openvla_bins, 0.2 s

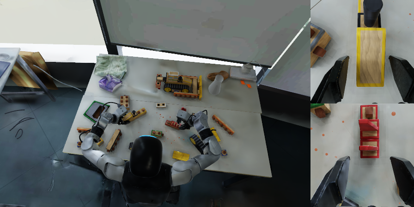R 159 123 1136, -46 28 85, 40 -79 47, 51. L -177 92 1183, 59 6 81, 53 72 -44, 52. Camera 1107, 0 -51 -86

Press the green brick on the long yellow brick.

128 128 128 128 128 128 160 126 127 124 128 128 128 159
